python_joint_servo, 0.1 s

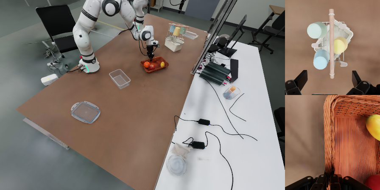R joints 51 37 -6 -106 -28 142 15, 485 -104 38, 28 -19 -94, 77 -54 34, 6. L joints -17 6 -1 -90 1 97 -24, 572 373 417, 0 0 -100, 12 -99 0, 88. Camera 852 -1168 868, -22 55 -81, 89 45 7
right.servo_j([0.897, 0.648, -0.097, -1.842, -0.486, 2.483, 0.259])
right.gripper.move(0.006)
left.servo_j([-0.305, 0.104, -0.012, -1.569, 0.016, 1.694, -0.417])
left.gripper.move(0.088)

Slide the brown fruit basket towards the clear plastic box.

right.servo_j([0.930, 0.611, -0.103, -1.893, -0.484, 2.461, 0.321])
right.gripper.move(0.000)
